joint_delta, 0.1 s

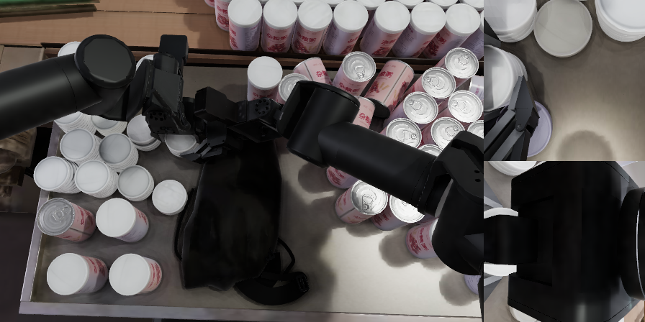R joints -60 -17 92 -66 -43 6 32, 444 123 20, -1 81 -58, 100 2 0, 64. L joints -82 34 -107 -81 153 36 60, 446 135 36, 0 0 -100, 0 -100 0, 63. Camera 164 3 794, 29 1 -96, 4 -100 0

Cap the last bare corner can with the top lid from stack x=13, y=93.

R498499500499499502501495 L510506519495497504513466
